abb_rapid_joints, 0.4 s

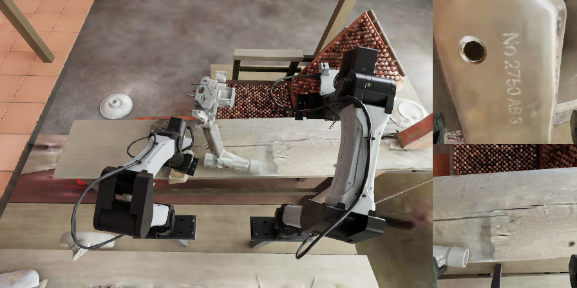R joints -13 77 99 -83 -6 -12, 277 -246 318, 48 0 -87, 0 -100 0, 98. L joints -9 77 40 -49 1 6, 208 167 43, 7 -2 -100, -26 -97 0, 95. Camera -123 33 845, 48 0 -88, 2 -100 1
T_ROB_R: MoveAbsJ [-13.2,77.0,98.7,-83.3,-6.2,-11.5], vmax, fine, tool0;
T_ROB_R: g_MoveTo 98.2;
T_ROB_L: MoveAbsJ [-8.8,76.6,39.9,-48.7,0.6,6.5], vmax, fine, tool0;
T_ROB_L: g_MoveTo 95.5;

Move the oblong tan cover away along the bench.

T_ROB_L: MoveAbsJ [-8.8,79.3,37.6,-42.8,0.6,6.6], vmax, fine, tool0;
T_ROB_L: g_MoveTo 96.8;
